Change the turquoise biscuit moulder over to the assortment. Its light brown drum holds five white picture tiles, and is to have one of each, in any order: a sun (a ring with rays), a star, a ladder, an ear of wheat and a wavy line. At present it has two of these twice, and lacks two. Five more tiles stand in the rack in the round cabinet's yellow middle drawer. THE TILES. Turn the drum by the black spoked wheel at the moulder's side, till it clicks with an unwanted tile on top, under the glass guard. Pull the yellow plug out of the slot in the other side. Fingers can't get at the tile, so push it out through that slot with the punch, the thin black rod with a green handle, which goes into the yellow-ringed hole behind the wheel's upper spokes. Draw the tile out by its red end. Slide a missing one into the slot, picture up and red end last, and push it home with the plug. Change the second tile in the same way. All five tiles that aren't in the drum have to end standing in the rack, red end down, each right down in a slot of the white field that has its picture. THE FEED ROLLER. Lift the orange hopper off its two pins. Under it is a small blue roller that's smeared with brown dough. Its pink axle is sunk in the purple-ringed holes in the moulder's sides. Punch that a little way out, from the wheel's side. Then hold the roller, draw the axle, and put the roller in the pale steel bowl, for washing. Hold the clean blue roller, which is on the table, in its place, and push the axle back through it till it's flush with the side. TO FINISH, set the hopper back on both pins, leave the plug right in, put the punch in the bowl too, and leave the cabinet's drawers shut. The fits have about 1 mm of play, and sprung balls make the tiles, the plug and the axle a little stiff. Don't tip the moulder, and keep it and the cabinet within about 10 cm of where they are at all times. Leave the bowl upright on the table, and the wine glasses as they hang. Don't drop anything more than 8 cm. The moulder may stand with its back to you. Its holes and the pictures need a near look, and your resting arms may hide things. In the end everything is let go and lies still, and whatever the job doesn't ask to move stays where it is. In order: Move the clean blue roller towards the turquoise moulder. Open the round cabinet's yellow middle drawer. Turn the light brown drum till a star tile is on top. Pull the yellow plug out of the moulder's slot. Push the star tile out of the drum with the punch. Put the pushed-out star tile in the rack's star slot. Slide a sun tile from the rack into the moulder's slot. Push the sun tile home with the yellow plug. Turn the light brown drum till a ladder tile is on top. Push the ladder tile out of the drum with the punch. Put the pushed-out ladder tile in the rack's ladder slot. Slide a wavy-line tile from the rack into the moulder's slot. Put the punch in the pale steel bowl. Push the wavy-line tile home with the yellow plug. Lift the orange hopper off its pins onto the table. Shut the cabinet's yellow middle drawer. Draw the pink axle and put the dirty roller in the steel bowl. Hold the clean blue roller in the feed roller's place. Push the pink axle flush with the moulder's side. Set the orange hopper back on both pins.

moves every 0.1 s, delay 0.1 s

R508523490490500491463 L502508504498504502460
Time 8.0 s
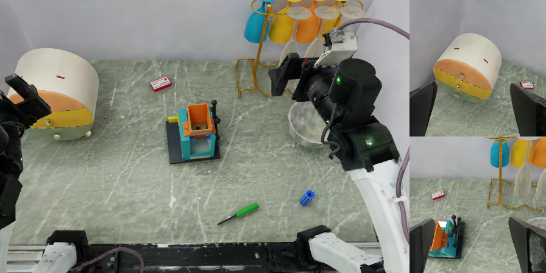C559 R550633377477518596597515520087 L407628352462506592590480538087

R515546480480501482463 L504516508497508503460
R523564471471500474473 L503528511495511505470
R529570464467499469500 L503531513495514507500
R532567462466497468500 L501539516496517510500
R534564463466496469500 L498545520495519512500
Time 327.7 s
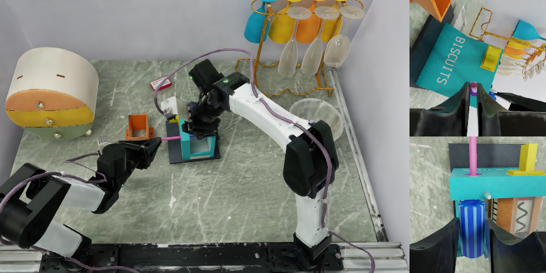C559 R498705378453588504486488598028 L469711377532530590495406534007

R499513503
R499513503
R499513503
R499513503
R500514502
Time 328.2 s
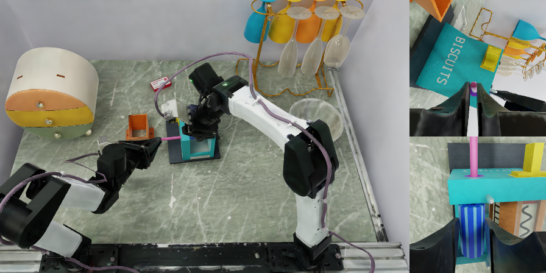C559 R498708378453588504486488598028 L469711377532530590495406534007

R500515502
R500512502
R499507502
R499505503
R500505502
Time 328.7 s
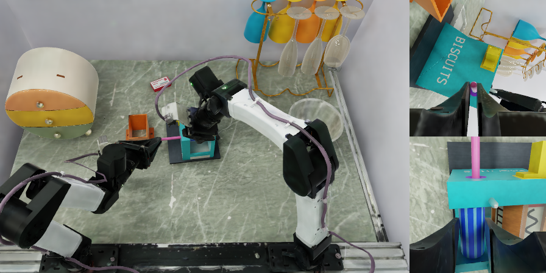C559 R498711378452588504486488598028 L469711377532530590495406534007

R500505501
R500505501
R501505501
R501505501
R501505501
R501504500
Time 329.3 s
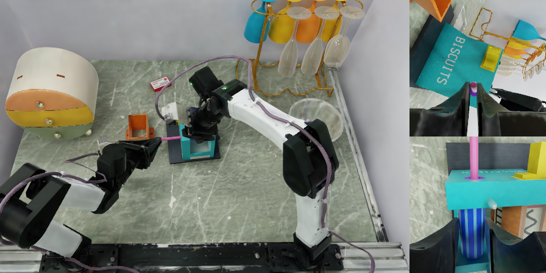C559 R497711378452588504486488598028 L469711377532530590495406534007

R500504500
R500504500
R500503500
R500503500
R500503500
R500503500
R500502500
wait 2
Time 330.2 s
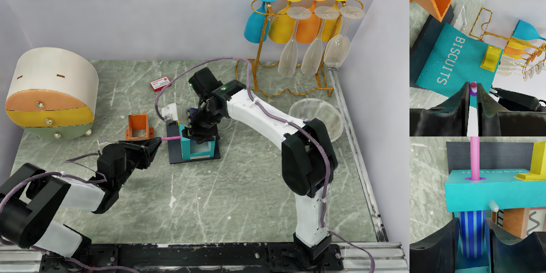C559 R497713378453588504486488598028 L469711377532530590495406534007

hold
R499499501
R500499502
R500499503
R499499504
R499498504
R499496504
R499494504
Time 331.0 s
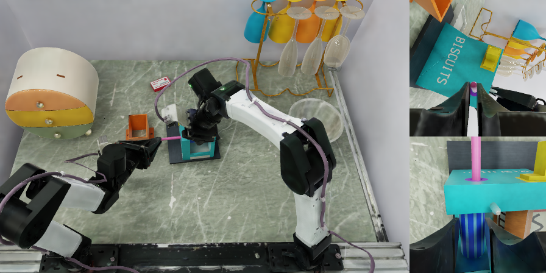C559 R498714378453588503486490598028 L469711377532530590495406534007

R499493504
R499493504
R500495503
R500497501
hold
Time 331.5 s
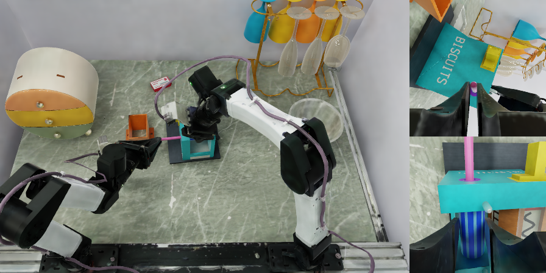C559 R497712379453588504486488598028 L469711377532530590495406534007

R500500498
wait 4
L502500499
L505499498500502499493
L507498498
L509498498
L511498499
L514498500
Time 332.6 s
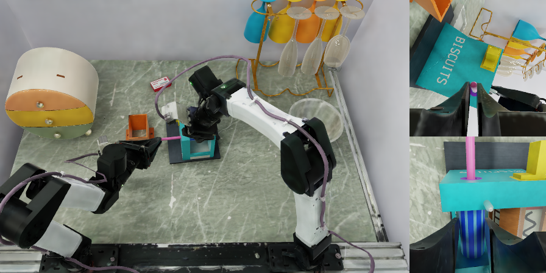C559 R497712379453588504486489598028 L469711377532530590495406534007

L514498500
L515498501
L515498500
L515498500
L515498500
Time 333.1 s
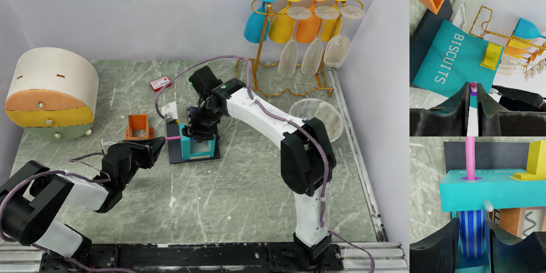C559 R497712379453588504486489598028 L472711377532530590495406533007

L515499500
L515498500
L515499500
L515498500
L514498500
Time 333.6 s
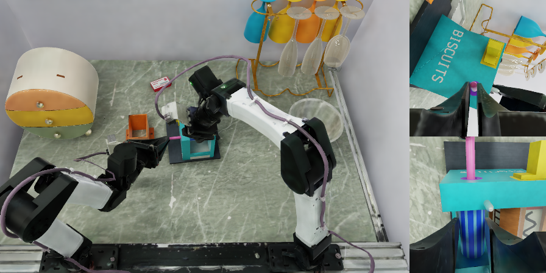C559 R497712379453588503486489598028 L476711378532530590495406533007

L515498500
L515499500
L515499500
L513500501
L511501502499500500493
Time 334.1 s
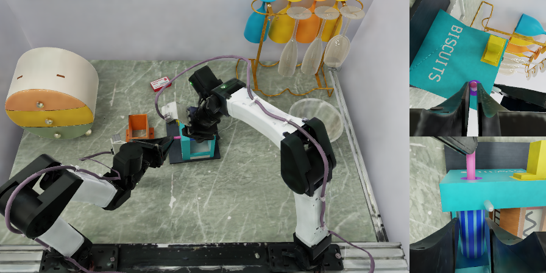C559 R497712379453588503486489598028 L479711378532530590495406533007

L509501501
L508501500
L505501500
L504501500
L505501500
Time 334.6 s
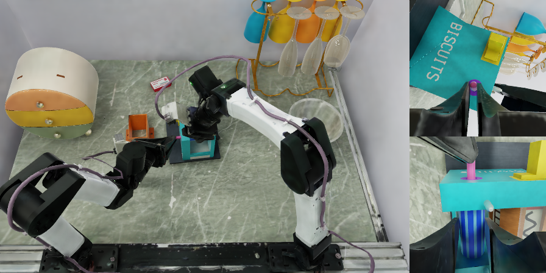C559 R497712379453588503486489598028 L480711379533530589495406534007

L505501500
L504501500
L502501500
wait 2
R500500500500500500514 L501501500500500500514
R500500500500500500511 L500501500500500500511
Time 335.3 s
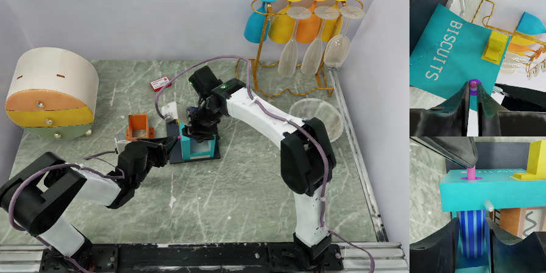C559 R497712379453588503486489598028 L481711379533531589495406534007

R500500500500500500511 L500501499500500500510
L498502499
L498503499
L498503499
R502491496499500499500 L491504496499501502500
R505482492498500498500 L483505494
R504471492 L476511492496503506500
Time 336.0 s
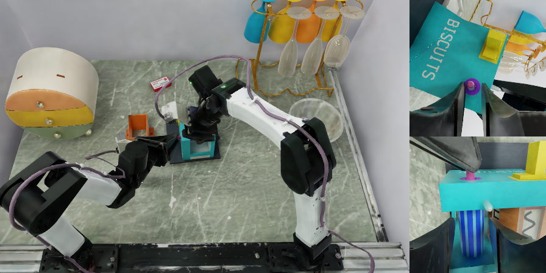C559 R497711379452588504486488598039 L482710379533530589494406534018

R505465492498501498500 L471515489495504510500
R509468492498505499500 L476520486492509519500
R514475491498509499500 L482528482488513528500
R521483488497515498500 L487531479485520537500
R526481488497521499500 L488527482485524543500
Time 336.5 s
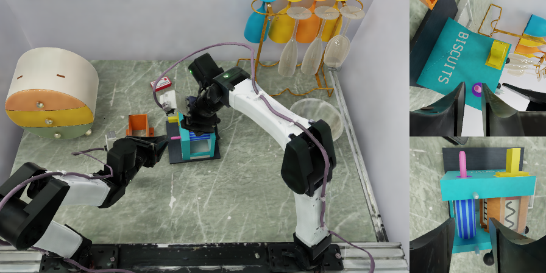C559 R497702380451587505489487599039 L474713377532538586508408538018

R540474486498533500500 L489517486486528543500
R552470487499543501500 L488514485486531543500
R561467489500550503500 L487516482485533542482
R563464491502553505500 L485516480484535540482
R561466492502553508500 L485517480483537538489
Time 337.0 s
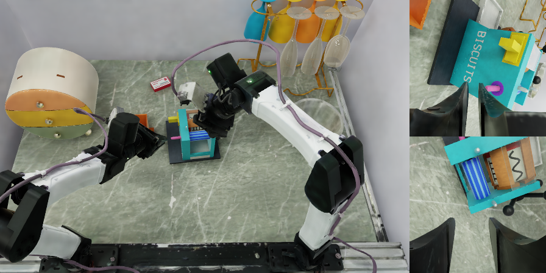C559 R510692374454587521525490596039 L474711378533560573557426535005

R559470492502553509500 L484518480481538536500
R558473492502551511500 L485516481481538532500
R558475492502550512500 L486511482482538528500
R554478493503545512500 L490508486485531521500
R550480494504541511500 L493505490487525515500
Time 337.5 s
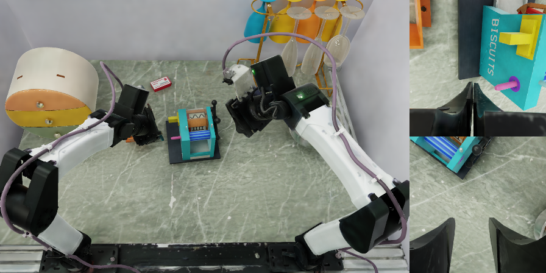C559 R530678370462580547573495568039 L473712380532580551589456513000

R540487496504532508500 L502505491490516509500
R532493497503525506500 L511504492493510505500
R521500499501517502500 L509504491494506503500
R514505501500512500500 L506503490495504502500
R510507502500508499500 L501501490496503502500
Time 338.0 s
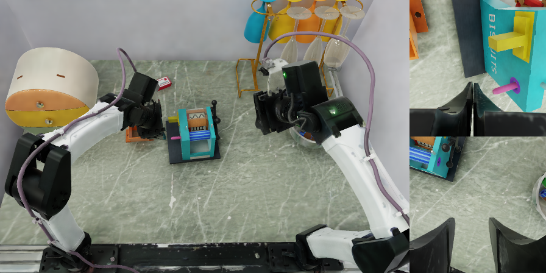C559 R541670368470573561590501543039 L475713381531586541594465502000

R509508502500507498500 L497501491496502501500
R509508502500506498500 L497501492496502501500
R509507502500506498500 L497501492496502501500
R507505502500505499500 L498500493497502501500
R505501502501503499500 L499500495
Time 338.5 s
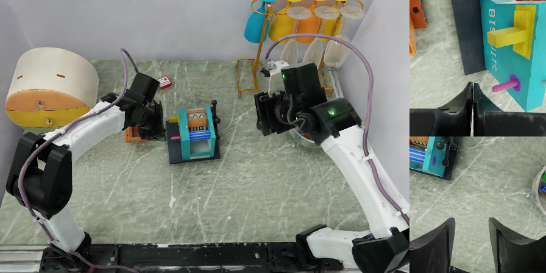C559 R542672368473575561592501540039 L475713380531587539594466502000

R503498502 L499500497
R501498501
hold
hold
hold
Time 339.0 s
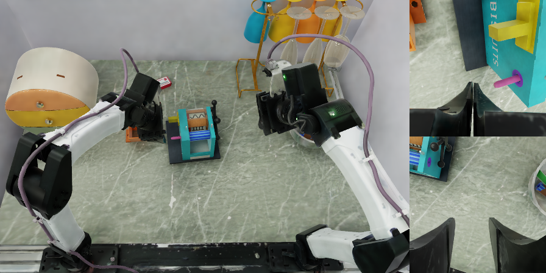C559 R543672368475574562593500537039 L475713378531588537594466501000

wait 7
L503499502
L506498503
L508498504500500501500
L510498505
L512501503
L511505500
L508507498497500502500
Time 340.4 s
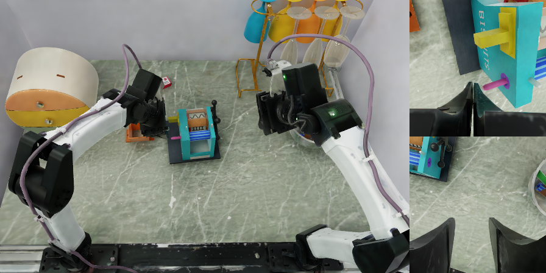C559 R543672368475574562593500537039 L478711381533586539594465499000

L507505499498499501500
L507503499498499500500
L508503499
L511503500
L513503500499499500500
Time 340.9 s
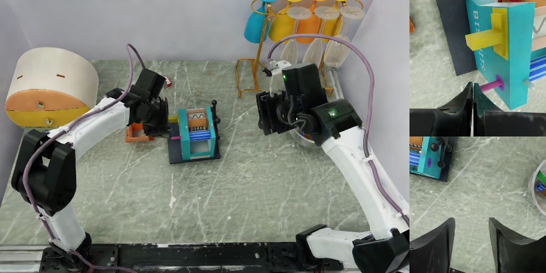C559 R543672368475574562593500537039 L479711381533586538594465498000

L514503500
L515503499
L515502501
L515503501
L516503501
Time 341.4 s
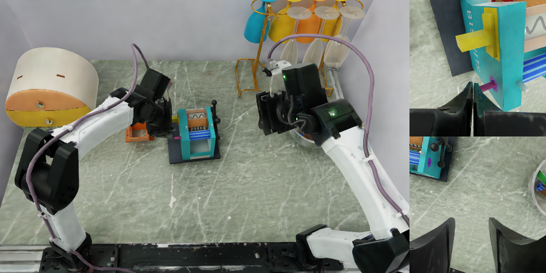C559 R543672368475574562593500537039 L482711381533587538594465498000

L516503501
L515502501
L515502501
L515503501
L515503500
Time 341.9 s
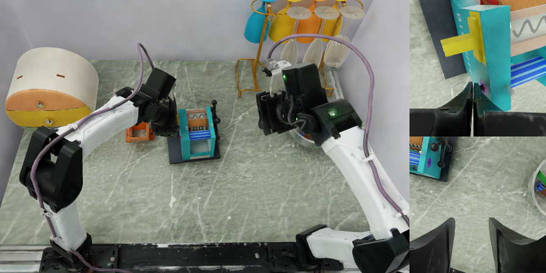C559 R543672368475574562593500537039 L485711381533586538594465498000

L512504500
L509504499
L508502497
L508499496
L508497495
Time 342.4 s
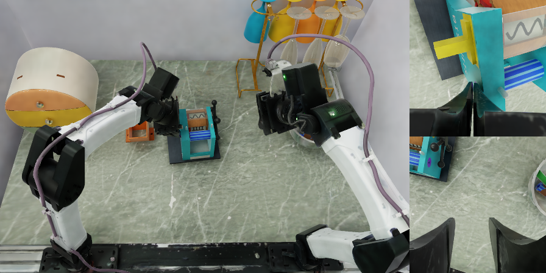C559 R543672368475574562593500537039 L487710382533586539594465498000

L508495494
L508493494
L508491494
L508489494
L508487494
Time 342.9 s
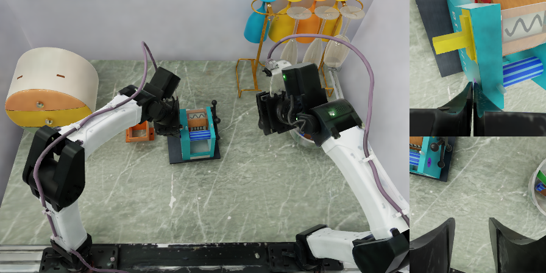C559 R543672369475574562593500537039 L487710381531587538594466499000

L509486494
L509488495
L508489496
L508490497501500497500
L508490497501500497500
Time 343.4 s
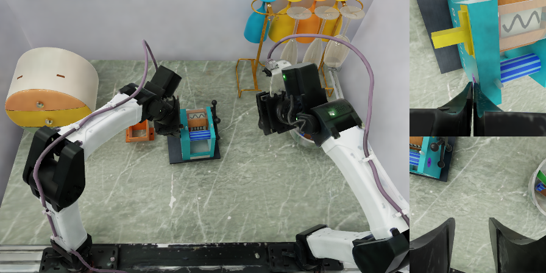C559 R543672369475574562593500537039 L487708380531588537594467499000

L508491497501500497500
L508490497501500497500
L508491497501500497500
L508491498501500497500
L508492499501501497500
L507493500501501497500
L507495501502501497500
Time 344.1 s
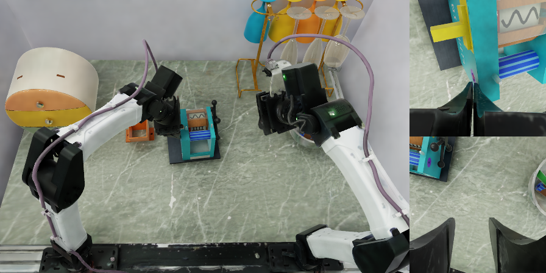C559 R543672369475574562593500537039 L487707379530588537595468501000

L507496502502501497500
L507496502502501497500
L507497502502501497500
L507497502502501497500
L492496500501501499500
L477496498501501501500
L460491496506499505500
L443491495511496510500
L432500499515492516500
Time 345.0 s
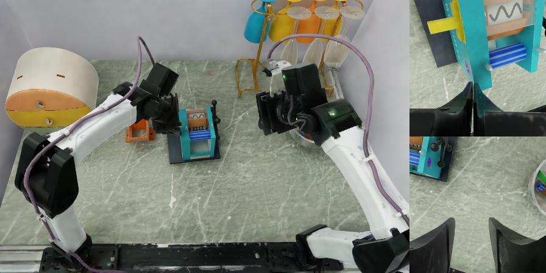C559 R543672369475574562593500537039 L486701378535584541593463497000

L426508507518489521500
L428525526520486524500
L430538540521484526500
L432551546519482528500
L434557546517481528500
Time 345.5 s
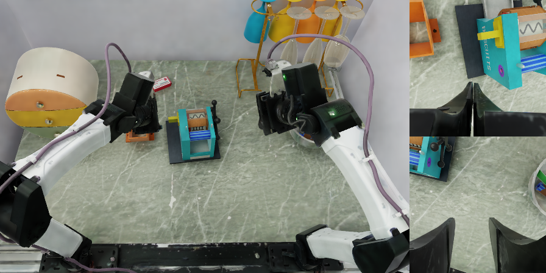C559 R543672368475574562593500537039 L470698381522574564596473498000

L442556534510484526540
L447558522503487524540
L455546511499490520540
L461536504497491517540
L465528500496493514540
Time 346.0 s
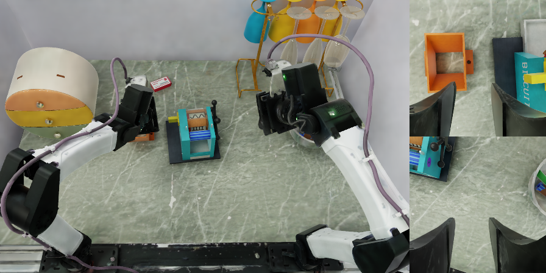C559 R543672368475574562593500537039 L461709391504566575599487505047

L467528497495493513532
L468530495494494513510
L467531494493493513505
L470529493493494512500
L479521494495495509500
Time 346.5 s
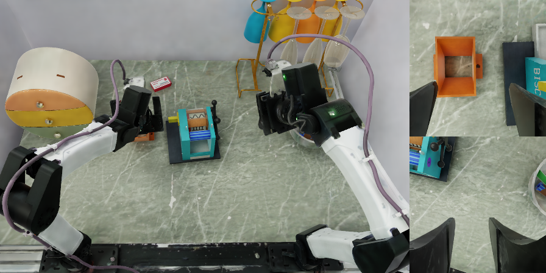C559 R543672368475574562593500537039 L457712392498566575599493509085

L489509496497498506500
L496502497
hold
hold
hold
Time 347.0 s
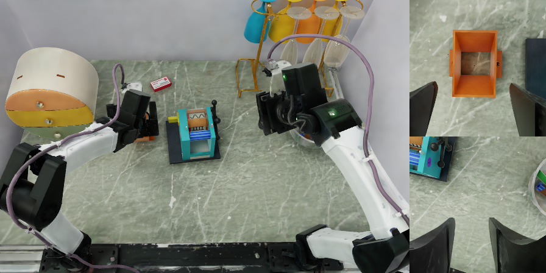C559 R543672368475574562593500537039 L452716391491568573599501512086

L502499500
L502498501
L502498501
L502498502
L502498502
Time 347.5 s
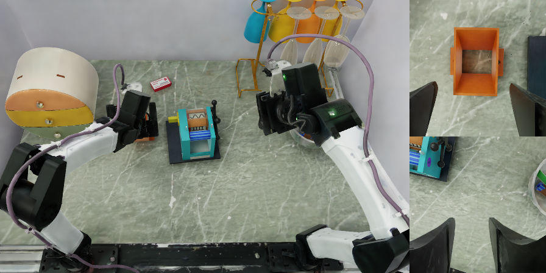C559 R543672368475574562593500537039 L452717391491568572599501512086

L502498502
L503498502
L503498502
L502498502
L502498502
L502498502
L502498502
L502504508503501498500
L503511514505502498500
L502519517505502498500
L499526514503502499500
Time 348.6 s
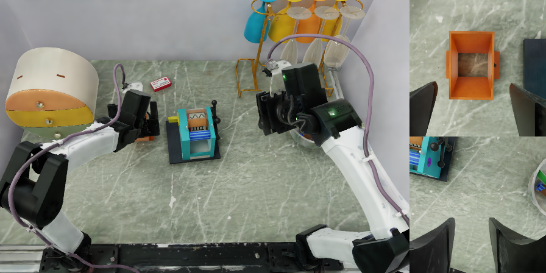C559 R543672368475574562593500537039 L454718393493567574599499511086

L495531509500501501500
L494532506498501502500
L495523503
L496515500
L497507498
